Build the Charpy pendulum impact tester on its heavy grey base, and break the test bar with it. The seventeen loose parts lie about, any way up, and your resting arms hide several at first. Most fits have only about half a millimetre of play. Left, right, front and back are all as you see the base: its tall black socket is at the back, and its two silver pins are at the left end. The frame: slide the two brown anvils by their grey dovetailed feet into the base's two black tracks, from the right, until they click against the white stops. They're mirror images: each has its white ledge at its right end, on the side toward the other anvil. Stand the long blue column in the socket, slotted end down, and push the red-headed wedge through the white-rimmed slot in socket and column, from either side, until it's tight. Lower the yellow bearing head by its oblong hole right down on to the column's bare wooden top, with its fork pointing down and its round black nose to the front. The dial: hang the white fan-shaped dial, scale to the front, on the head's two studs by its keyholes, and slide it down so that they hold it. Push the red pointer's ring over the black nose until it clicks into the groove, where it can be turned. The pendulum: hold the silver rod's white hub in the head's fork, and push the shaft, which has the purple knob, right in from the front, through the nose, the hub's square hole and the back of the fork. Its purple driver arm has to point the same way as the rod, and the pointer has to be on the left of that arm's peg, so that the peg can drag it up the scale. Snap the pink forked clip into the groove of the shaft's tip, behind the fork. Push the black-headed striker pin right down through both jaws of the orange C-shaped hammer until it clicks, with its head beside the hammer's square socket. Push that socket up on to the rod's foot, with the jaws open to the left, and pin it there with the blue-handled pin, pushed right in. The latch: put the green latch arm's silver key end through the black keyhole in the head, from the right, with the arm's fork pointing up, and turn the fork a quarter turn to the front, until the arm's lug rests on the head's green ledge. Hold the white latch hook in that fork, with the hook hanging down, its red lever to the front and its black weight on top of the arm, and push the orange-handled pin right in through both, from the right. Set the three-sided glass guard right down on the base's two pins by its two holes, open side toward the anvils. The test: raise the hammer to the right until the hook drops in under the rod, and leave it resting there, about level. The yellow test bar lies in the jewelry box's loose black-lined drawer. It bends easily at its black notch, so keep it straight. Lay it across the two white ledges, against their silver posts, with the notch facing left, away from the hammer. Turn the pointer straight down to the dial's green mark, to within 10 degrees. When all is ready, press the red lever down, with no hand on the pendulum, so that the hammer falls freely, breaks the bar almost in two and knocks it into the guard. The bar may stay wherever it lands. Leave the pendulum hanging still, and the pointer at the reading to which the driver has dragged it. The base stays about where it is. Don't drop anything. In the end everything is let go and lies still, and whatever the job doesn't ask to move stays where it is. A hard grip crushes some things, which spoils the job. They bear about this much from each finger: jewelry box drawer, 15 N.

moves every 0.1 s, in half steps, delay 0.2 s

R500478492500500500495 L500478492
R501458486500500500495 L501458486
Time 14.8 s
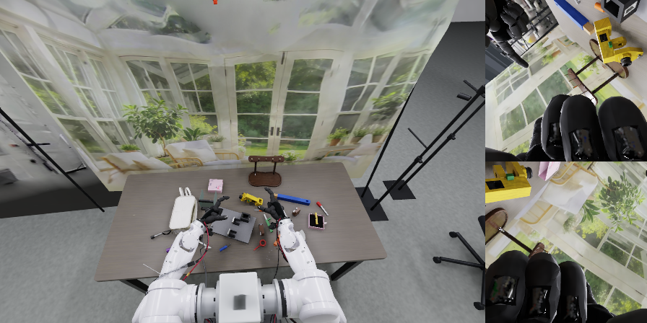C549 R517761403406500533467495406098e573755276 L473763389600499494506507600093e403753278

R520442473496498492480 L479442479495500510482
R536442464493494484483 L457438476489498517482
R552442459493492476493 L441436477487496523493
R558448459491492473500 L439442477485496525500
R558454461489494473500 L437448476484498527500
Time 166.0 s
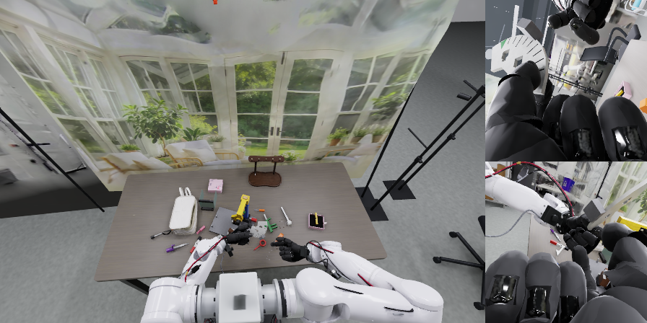C549 R528750344418463544548414517031e616685274 L503752358569430483565549558002e418758269

L462488494526508528500
L466492494526508528500
R485510509512506495540 L468494496526508528500
R471518518527514489540 L468494498528508528500
R459520518531514490523 L468498500529506526500
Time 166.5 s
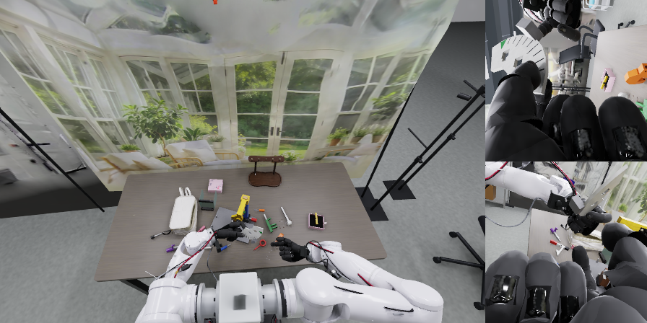C549 R528750345418463544547413515041e616685274 L493748356582454464557550565002e405754273

R457520516529514492506 L470500500527506526500
R459520516529514492500 L472502502526506528500
R459520514527514489500 L472502504526506528500
R459522516527514489500 L472504506526506528500
R457522516529514492500 L472504506526506528500
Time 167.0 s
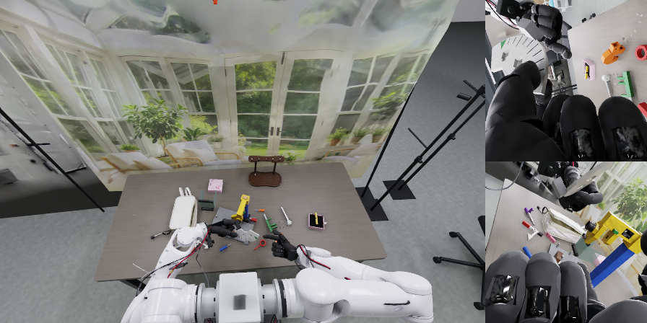C549 R521755350420459545539409486073e616689281 L487748357586481453550546573002e396749277

R457524516529514492500 L471504508526506528500
R457524516529514490500 L473506511526504528500
R457524516529514490500 L473506513526504528500
R457524516527514491500 L475504513526504528500
R459526516527514491500 L475504515526504528500
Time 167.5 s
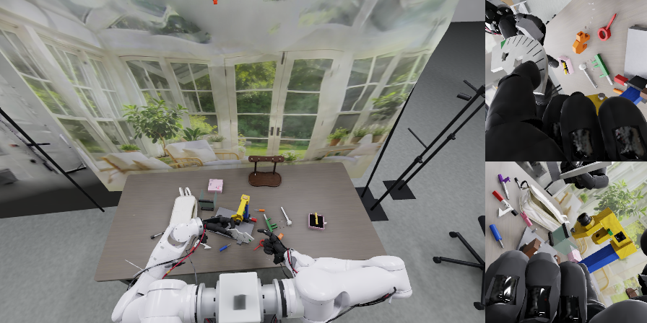C549 R511760356423455545523414454073e613702299 L479750359584517449542539582002e388743281

R459526518529514490500 L477506515526504528500
R459524520529514490500e452580529 L481506517526504528500
R459524520529514492500e449582517 L483506517526504528500
R461526522529516492500 L487506519527504526500
R461526522529516492500 L489506519527504526500
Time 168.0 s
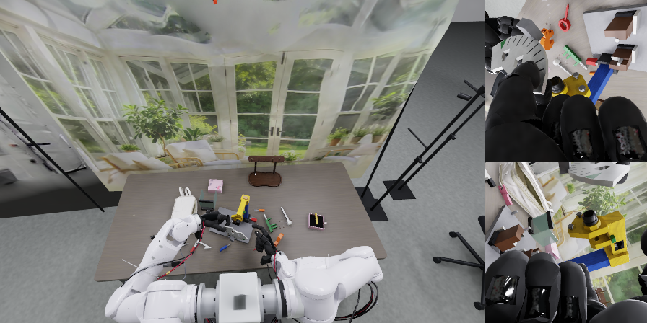C549 R502766361423451542507429430073e603719311 L473752364575549455535528589002e383738285

R473516513516510495500 L493506520526504528500
R488508503 L495506520526504528500
L499506522527502526500
Re503506488 L501506522527502526500
Re503506486 L507510526521502521500
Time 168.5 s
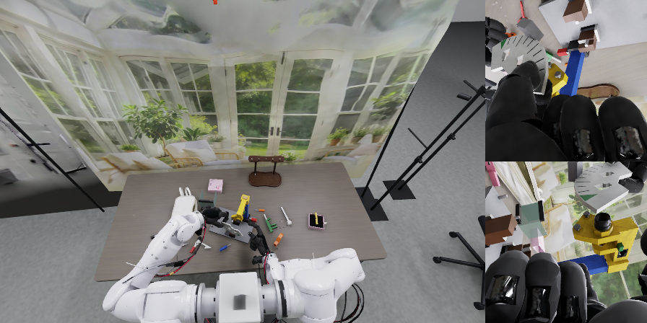C549 R496770364424449540498440420073e594730314 L470753370559575469532513594002e382735289

L511510527515502517500
L511512525511502513500
L507508514508502508500
L505508510
L505510512
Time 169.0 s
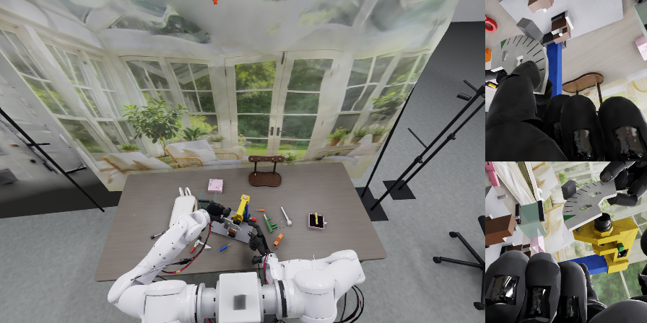C549 R496770365425448541498440420073e594731312 L471755377546587482532502595002e384736294

L505510514
L505510512
L503508512
Re503504488 L503510512
Re503506486 L503506510
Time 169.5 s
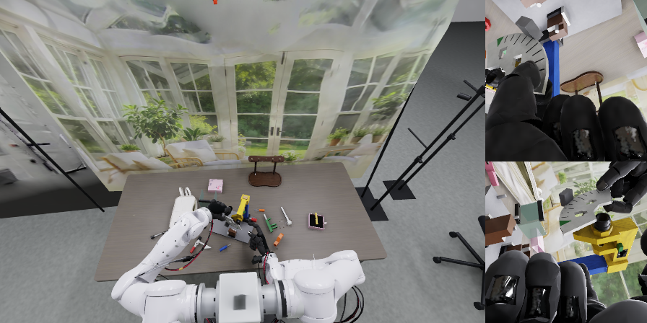C549 R496769365425448541497440420073e594731312 L473756380545588483532502595002e386737296

L502504504
hold
L500504498
L500504498
L500504498
L500504498
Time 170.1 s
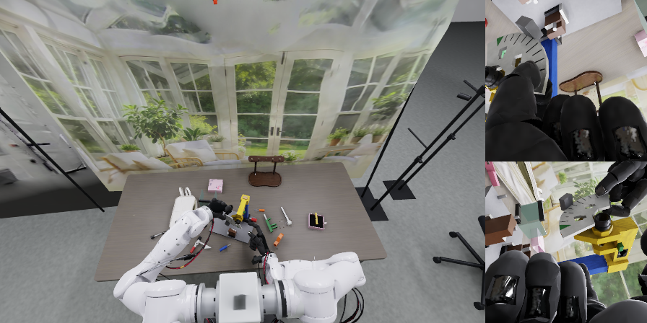C549 R496770365425448541497440420073e595732311 L473756381545588483532502595002e387738298

hold
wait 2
L500502500500494500500
L502502500502490498500
L506500496502490498500
L506500496502490498500
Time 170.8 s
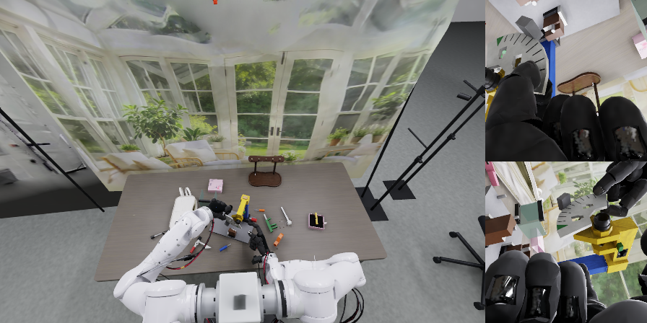C549 R496770365425448541497440420073e595732310 L473757382545588484529502596002e387738297

L504500498502494498500
L504500498
hold
hold
hold
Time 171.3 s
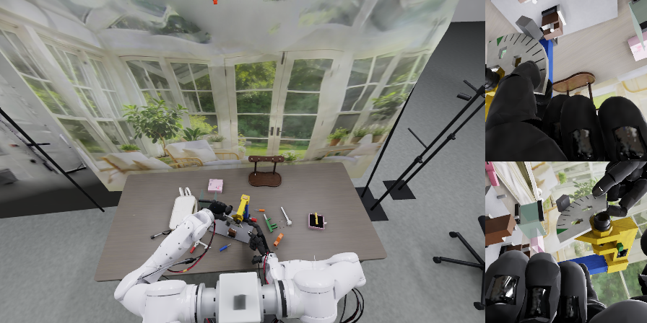C549 R496770365425448541497440420073e595732310 L474758381547587488524500597002e387739296

L502498502
L502500504
L502500506
L502502506
L500500504
L500500504
L500500504
L502500504
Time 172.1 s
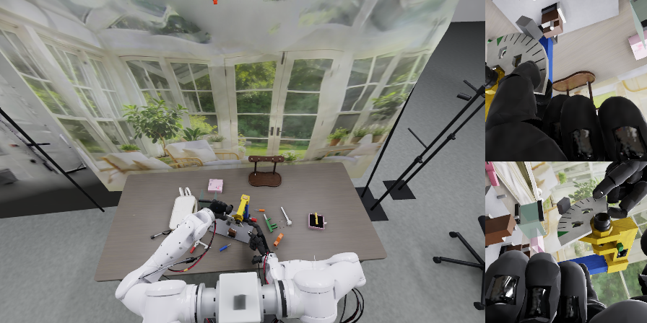C549 R496770365425448541498440420073e595732310 L474758382547587488524500597002e388740296

L502500504
L502500504
L500502504
L500502504
L500500506
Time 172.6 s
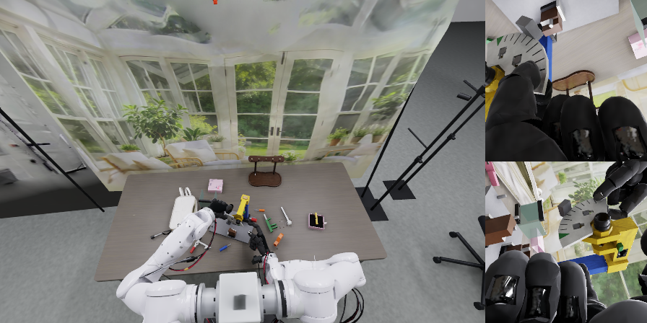C549 R496770365425448541498440420073e595732310 L475757383547587488524500597002e388740297

L502500506
L502500506
L502502504
L500500506
L500500506
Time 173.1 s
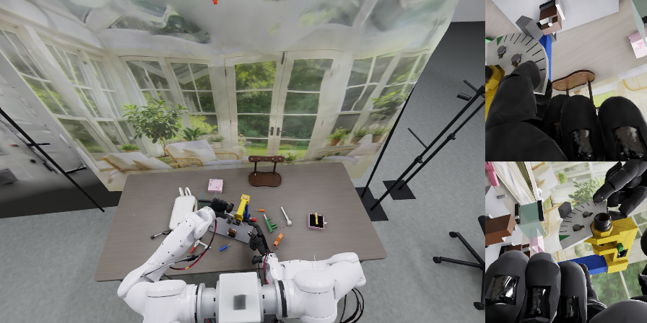C549 R496770365425448541498440420073e595732310 L475757384547587488524500597002e389740298

L500500506
L500500500
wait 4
L500502502
L500504500
L498504500
L498504500
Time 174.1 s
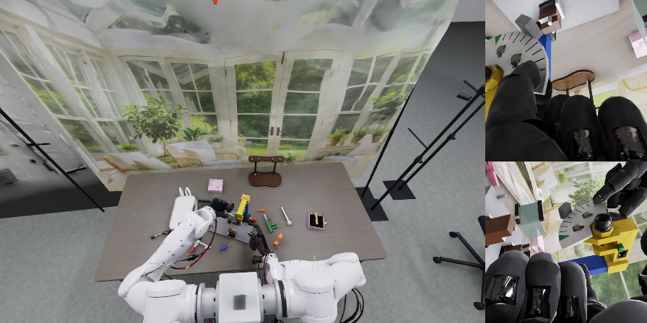C549 R496770365425448541498440420073e595732310 L475758384547587488524500597002e389740298

L498504500
L498504500
L498506500
L500500500
hold
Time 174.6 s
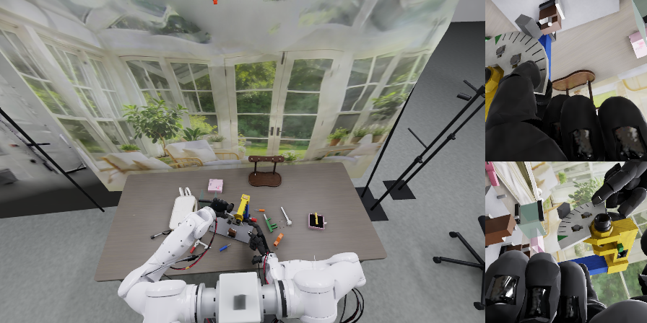C549 R496770365425448541498440420073e595732310 L475758384547587489524500597002e389740298

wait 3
L500502500
L500504500
L500506500
L500506500502498500500
L500508500
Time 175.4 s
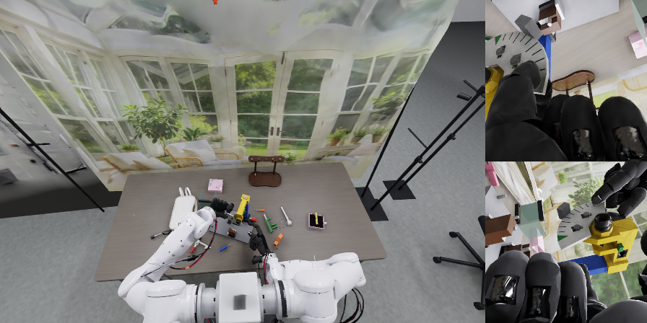C549 R496770365425448541498440420073e595732310 L475758384547587488524500597002e389740298

L500506500
L500504500
L500506500
L500506500
L500506500500498500500
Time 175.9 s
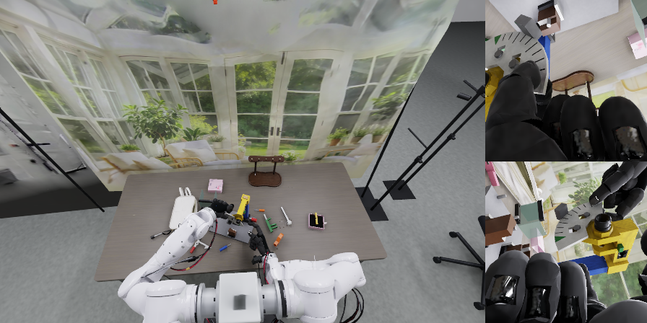C549 R496770365425448541498440420073e595732310 L475759384547588489523499597002e389741297

L500506500
L500500500
hold
L500500498
L500500500
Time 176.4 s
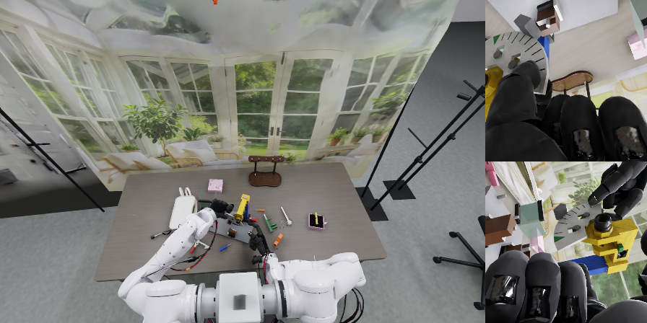C549 R496770365425448541498440420073e595732310 L475760385547588490522499597002e390741297

hold
L500500500500500500516
L500500500500500500516
L500500500500500500510
hold
hold
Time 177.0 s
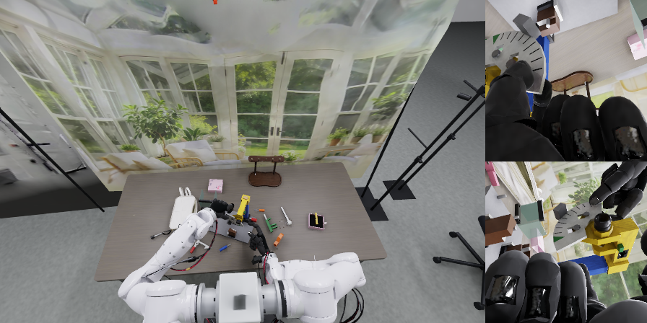C549 R496770365425448541498440420073e595732310 L475760385547588490522499597012e390741297

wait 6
R501484476500500500483 L492486502
R503466450502500500483 L484472503
R500474456500498500493 L484472505
R492482469510492495500 L476464505
R483476473523486489500 L464456504
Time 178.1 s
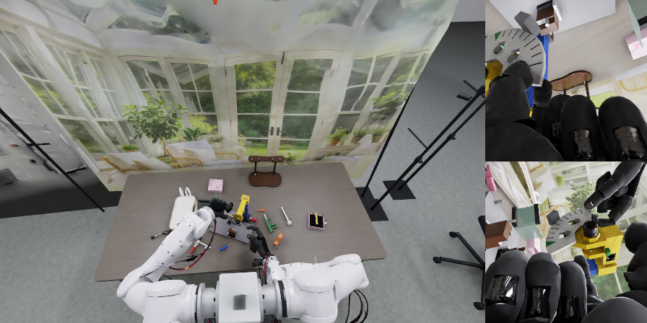C549 R496765359424448540498442419057e596731309 L473757385547587490522500598013e388739297

R479482477527484487500 L442460507
R481486485529484488500 L432478504
R479488489531482488500 L426494500
R479488489531482488500 L426498500
R481492487529482486500e502498500 L452500501
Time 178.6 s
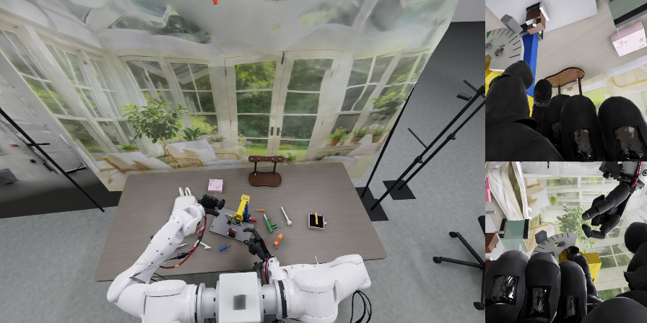C549 R492760353416449518504460408057e597730308 L462750385548587490523499597013e382734295

R481494485529482486500e502498498 L480500501
R485496485529482486500
R487498485529482486500
R489500485531482486500
R489502483529482486500
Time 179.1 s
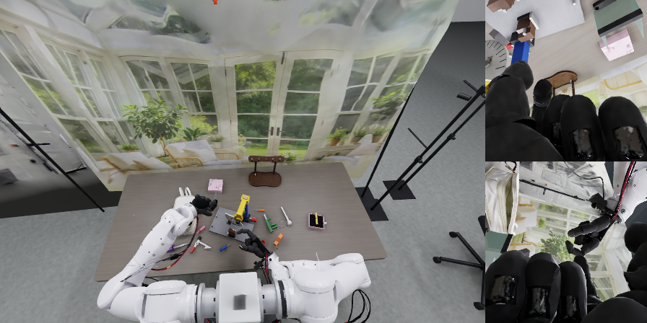C549 R487758349410457493516482403057e598729309 L455750385547588490522499598013e378731290

R491506483529482484500
R495508484529480484500
R499512488527480483500
R499514490527480483500
R501518490529480484500
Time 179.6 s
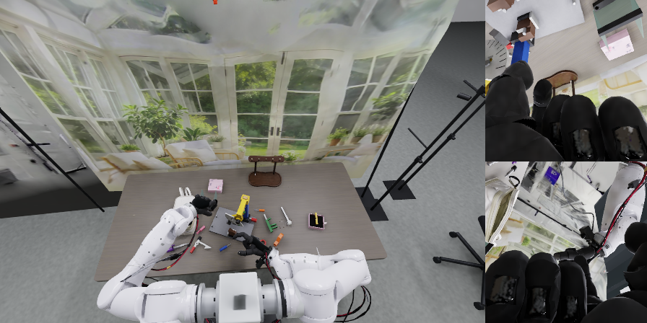C549 R484759343409475468532504405057e598727311 L455750385547588490522499598013e378731290

R504520492529480484500
R508524496527482483500
R510526499527482481500
R512530501525480481500
R514530505525480481500
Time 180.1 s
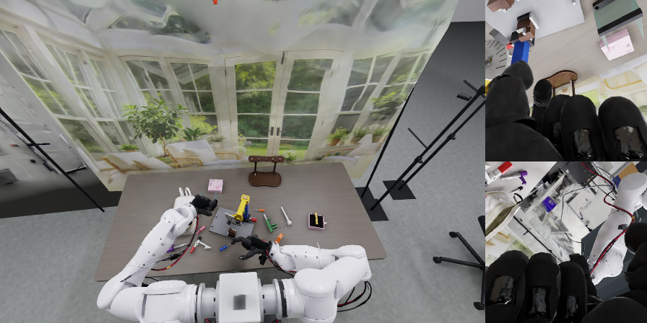C549 R484764340415498448551520416057e598724314 L455750385547588490522499598013e378731290

R518532509527480481500e500494508
R519532511527480481500e498494508
R525534519525482481500
R527536522525480479500
R529536526525480479500
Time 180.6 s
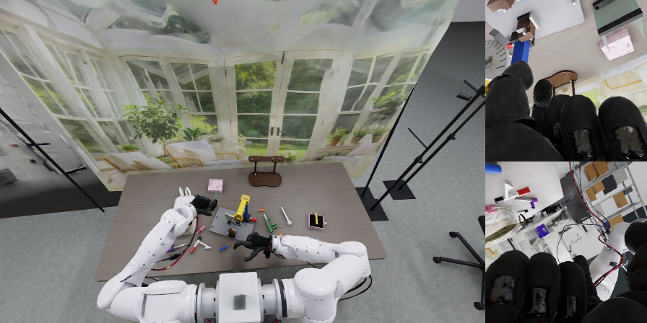C549 R489774340429528435570527435057e598721317 L455750385547588490522499598013e378731290

R530534528525482479500
R534534530525482479500
R538534532523480479500
R542532538523482477500
R544530543525482477500
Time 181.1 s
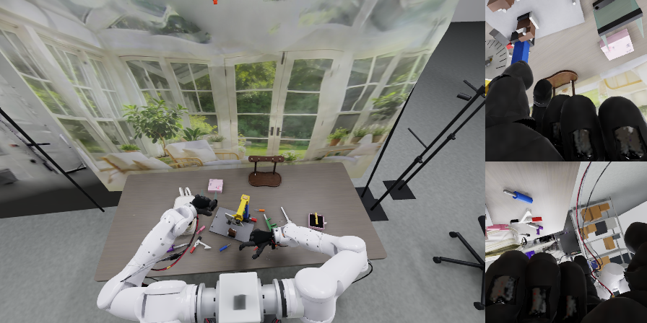C549 R497783344447552433584525452057e597718321 L455750385547588490522499598013e378731290

R548526545523482477500e490472530
R549522547521482477500e488470531
R532514530515488485500
R530512530515490487500
R542522534517486481500
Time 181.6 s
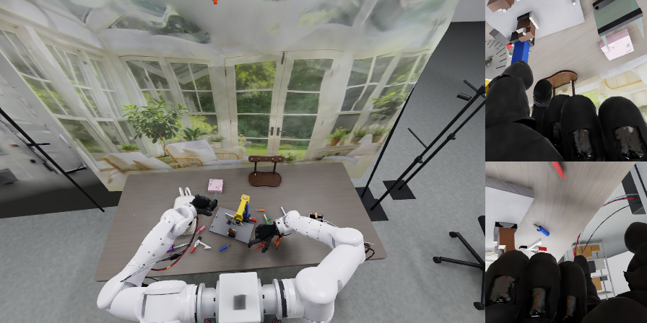C549 R510791354472575440595514473057e595713327 L455750385547588490522499598013e378731290

R532514532513490487500e489476523
R524514533511492489500e482478529
R528520534511490487500
R526520538513490487500
R513510521506494492500
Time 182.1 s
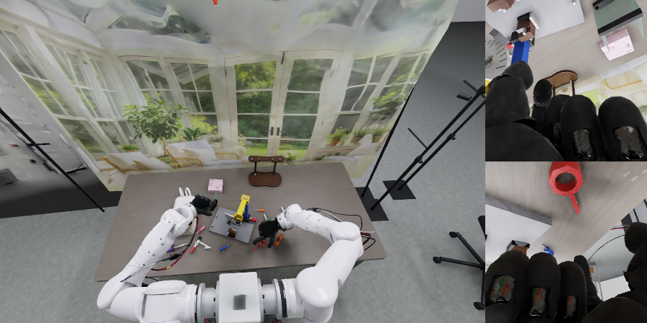C549 R517795360486583446598505482057e593710331 L455750385547588490522499598013e378731290

R501508518
R499512520e472492526
R499514520e468492528
R503512518
R499510518
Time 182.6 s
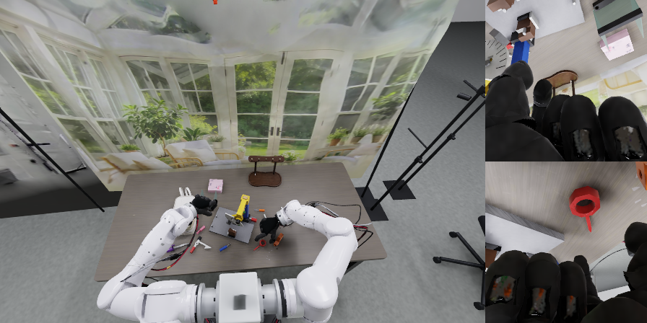C549 R520799367492586450599501486057e587709336 L455750385547588490522499598013e378731290

R497510514
R497510510
R499510510e479496515
R500508508e479492517
R502504504
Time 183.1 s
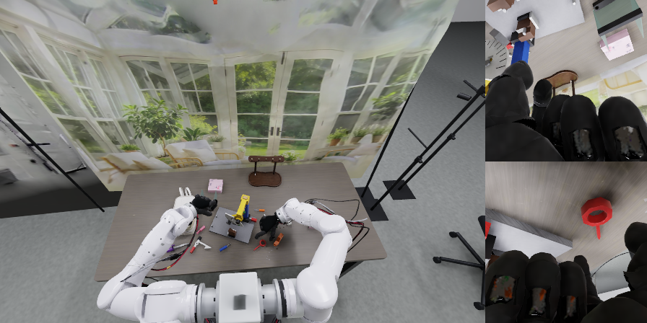C549 R520802371492586450599500486057e583710339 L455750385547588490522499598013e378731290

hold
R498498502
R496498502
R496498502
hold
hold
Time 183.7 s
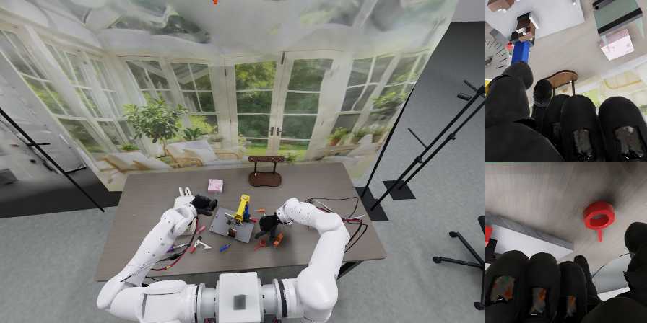C549 R521803372493586450599500486057e580709341 L455750385547588490522499598013e378731290

hold
R500504498
R500510496
R498516494
R498518492
R500514492
R500514492
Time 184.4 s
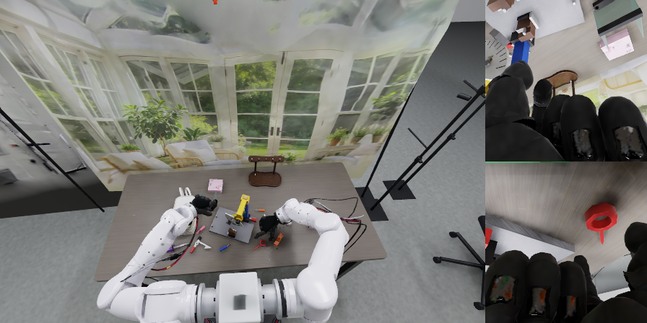C549 R520804372493587451599500486057e580710341 L455750385547588490522499597013e378731290

R500516492e488498507
R501518490e488498507
R504518492
R500510496
R498512494
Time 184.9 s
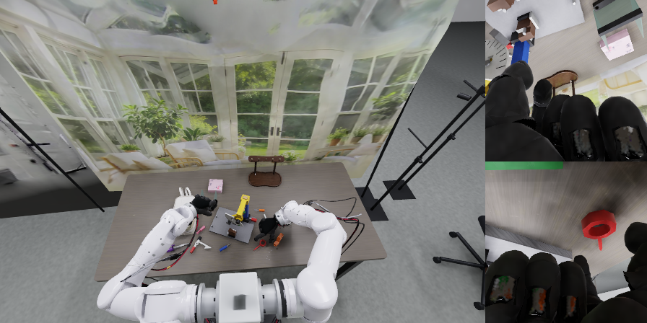C549 R520807370493587450599500486057e578711342 L455750385547588490522499597013e378731290

R500516492
R501518490
R500514492
R500512492
R500514494
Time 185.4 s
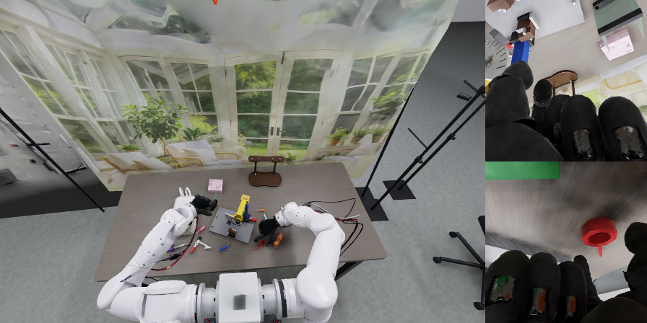C549 R520810369493587450599500486057e577712342 L455750385547588490522499597013e378731290

R500518492
R500514492
R500510492500500500487e492498506
R500508494500500500487e492496506
R502508494500498498495
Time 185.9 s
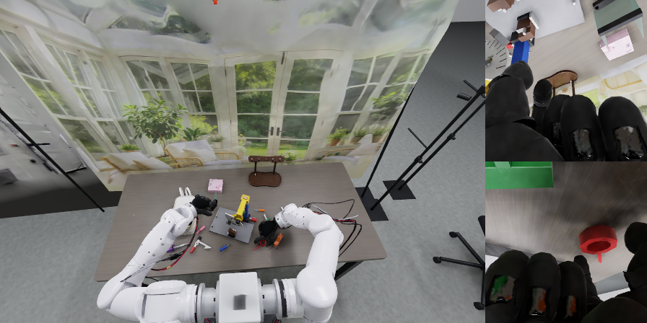C549 R520813369492587450599501486054e576714342 L455750385547588490522499597013e378731290

R500506496
R500504498
R500504498
R500504498
R500504496
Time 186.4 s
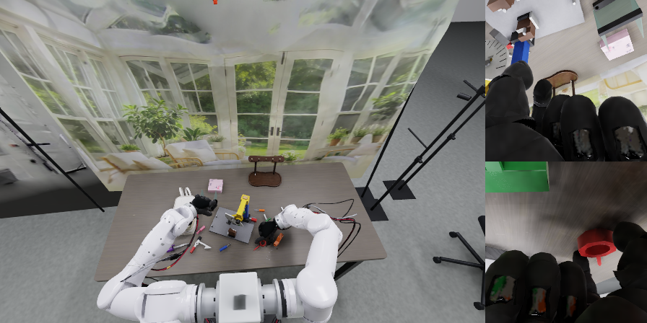C549 R520814368493587451599500486044e575714342 L455750385547588490522499597013e378731290

R502502496
R502502496
R500502496
R500502496
R500500500
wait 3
R500500500500500500460
R500500500500500500460
R502502502502500500471
R502502502502500500471
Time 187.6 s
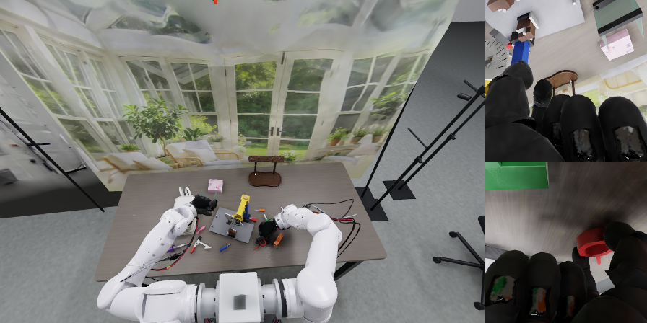C549 R519814368492586450599501486033e574714342 L455750385547588490522499597013e378731290

R502502502502500498471
hold
hold
hold
hold
hold
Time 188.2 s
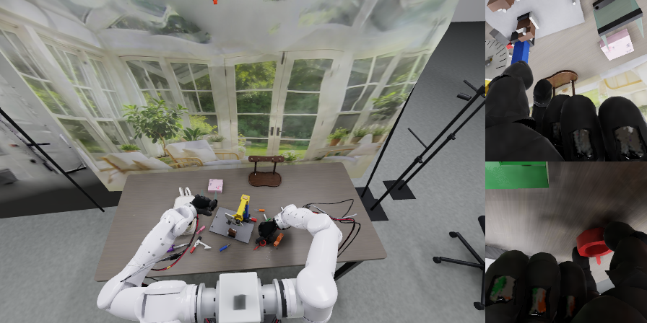C549 R519814368493587450599500486033e574714342 L455750385547588490522499597013e378731290

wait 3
R502482502 L502504492495496486540
R502460502 L505508484490494471540
R492438504512504503490 L503514482486492465540
R482432507524508501490 L501516482486490467524
R470434502530508502490 L501516480486490467512
R466440502534508502490 L503516480484490465500
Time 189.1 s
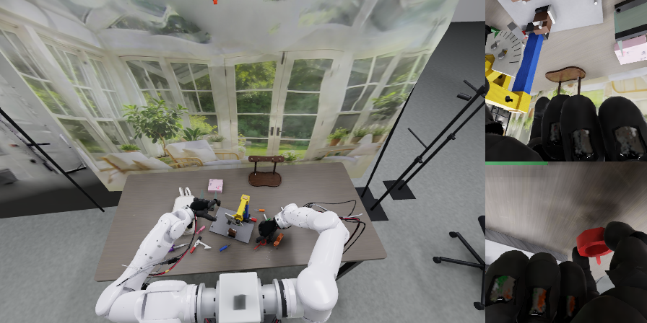C549 R519809368494588454599499486033e579708342 L456750383561578487519501598062e378732285

R464448498536510502490 L503514480484492465500
R466450498536510504490 L503514480486492465500
R464450496534508504490 L503514482486490465500
R466452498534508502490 L503516480484490465500
R464452498536510500490 L503514480486490465500
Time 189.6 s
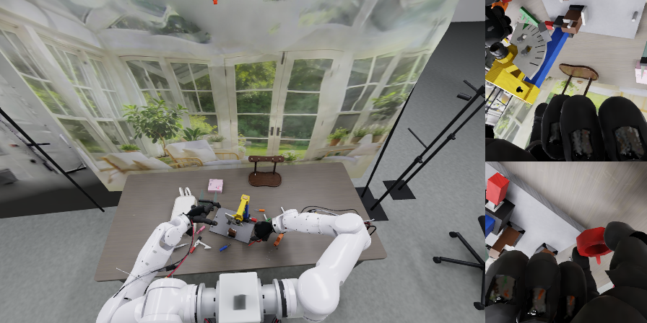C549 R512798368492598483597504478033e593697334 L457752378583553484514508599073e381736276

R466452496536510500490 L503516480486492467500
R464452494534508502490e521502475 L505516480486492465500
R466454494534508502490e515508481 L503514482486490465500
R464458494534508502490 L503516480484490465500
R465460490534508502490 L505514480484492465500
